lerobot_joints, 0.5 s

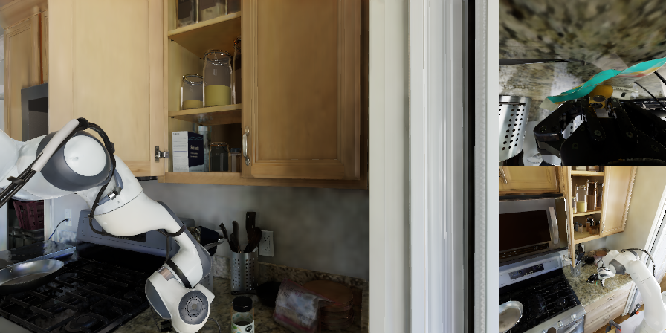R joints 12 49 -13 -106 115 134 -145, 684 92 15, 54 59 -60, -74 68 0, 32. Camera 42 -482 546, 89 45 -1, 45 -89 0
{"j1.pos": 11.8, "j2.pos": 49.0, "j3.pos": -12.9, "j4.pos": -106.3, "j5.pos": 115.1, "j6.pos": 133.6, "j7.pos": -145.2, "grip.pos": 36}

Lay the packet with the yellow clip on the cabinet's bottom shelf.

{"j1.pos": 12.2, "j2.pos": 42.8, "j3.pos": -13.8, "j4.pos": -110.6, "j5.pos": 112.2, "j6.pos": 133.9, "j7.pos": -143.1, "grip.pos": 0}
